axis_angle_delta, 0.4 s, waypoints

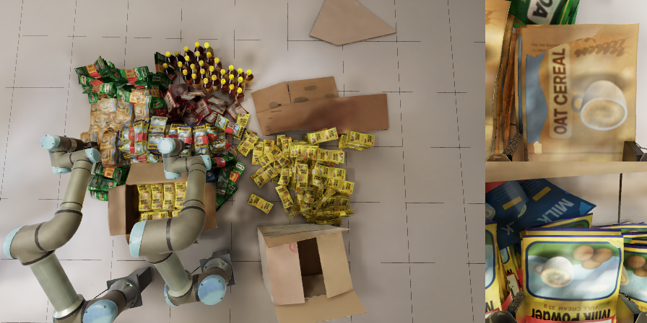R 719 -192 188, 16 -4 -99, 26 97 0, 77. L 847 382 129, 9 0 -100, 3 100 0, 81. Camera 424 -480 1550, 10 -2 -100, -21 -98 0

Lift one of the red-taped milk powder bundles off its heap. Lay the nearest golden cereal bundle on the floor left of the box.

right position: 0.0 0.0 2.3; rotation: -0.14 -0.73 0.67 0.7; gripper: 3.7
left position: -0.2 0.0 2.2; rotation: -0.03 -0.98 -0.21 0.3; gripper: 4.1
